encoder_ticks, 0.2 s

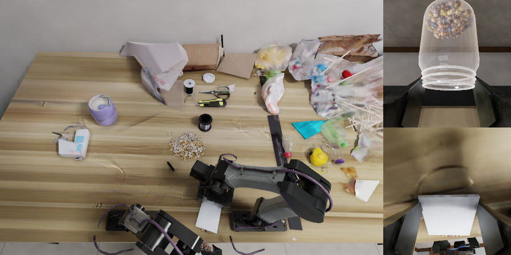R joints 61 79 36 -46 5 78, 72 -64 14, 8 -3 -100, -30 -95 0, 76. L joints -124 122 62 -41 -16 55, -87 -29 -54, 34 1 -94, 0 100 1, 66. Camera -165 36 926, 54 -2 -84, 0 -100 2
2738,2944,2453,1525,2101,2935,76,638,3434,2752,1576,1865,2670,66

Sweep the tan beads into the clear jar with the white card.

2774,2932,2451,1514,2123,2974,60,638,3434,2752,1576,1865,2670,50
